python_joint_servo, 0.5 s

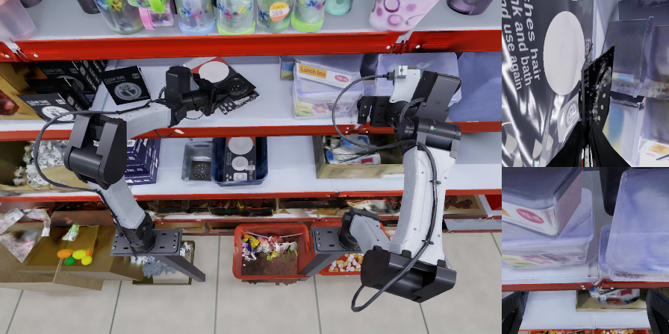R joints -17 51 65 -49 -15 -9, 270 -349 509, 84 2 -55, 1 -100 -2, 98. L joints -20 101 64 12 29 -78, 445 66 379, 58 -72 -38, 26 -29 92, 7. Camera -199 -26 1024, 49 1 -87, -1 -100 -2
right.servo_j([-0.305, 0.885, 1.139, -0.858, -0.270, -0.163])
right.gripper.move(0.098)
left.servo_j([-0.347, 1.769, 1.109, 0.206, 0.498, -1.362])
left.gripper.move(0.007)

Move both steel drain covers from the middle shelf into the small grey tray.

left.servo_j([-0.318, 1.664, 1.063, 0.217, 0.526, -1.385])
left.gripper.move(0.000)
